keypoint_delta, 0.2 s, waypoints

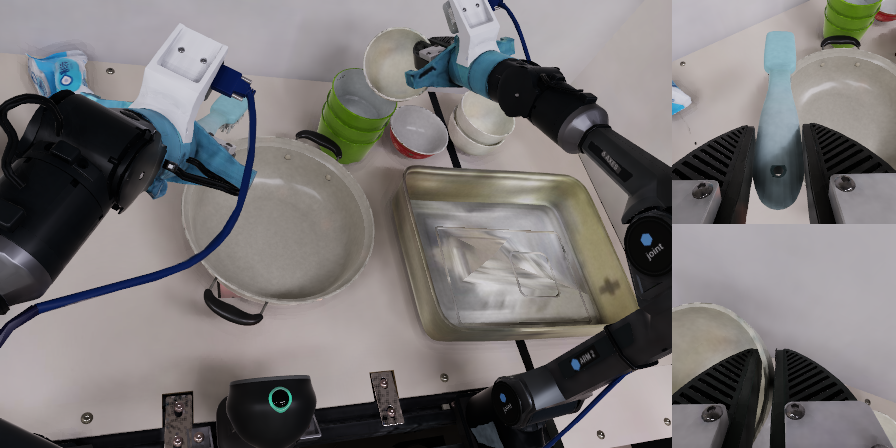R 310 515 691, -24 51 82, 86 -29 43, 9. L -8 480 393, 23 69 68, 95 0 -32, 30. Camera 734, 25 80 54, 95 -30 0

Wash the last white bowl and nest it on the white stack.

R526501516520508500508517489 L526531503488494506547494490
